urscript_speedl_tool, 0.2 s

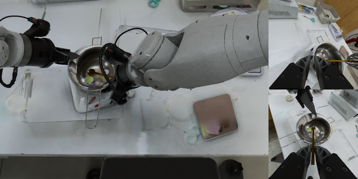R -86 799 386, -43 85 30, 52 -4 85, 10. L -209 820 466, 58 75 32, 79 -41 -47, 9. Camera 943, -6 91 41, 100 6 0

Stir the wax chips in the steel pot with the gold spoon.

speedl(in_tool([0.020, 0.050, -0.015, 0.08, -0.11, -0.66]), a=5) # right
rq_move(255) # right
speedl(in_tool([0.000, 0.000, 0.000, 0.00, 0.00, 0.00]), a=5) # left
rq_move(255) # left
